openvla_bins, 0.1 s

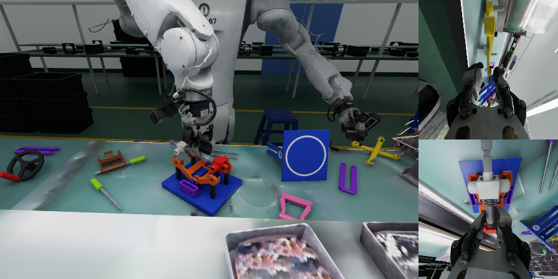R -24 35 513, 3 87 50, 60 -41 69, 16. L 545 -10 722, -2 82 -58, 12 -57 -81, 20. Camera 394, 0 -87 -49

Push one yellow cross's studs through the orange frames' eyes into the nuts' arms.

129 129 129 125 129 127 0 128 128 128 128 128 128 43
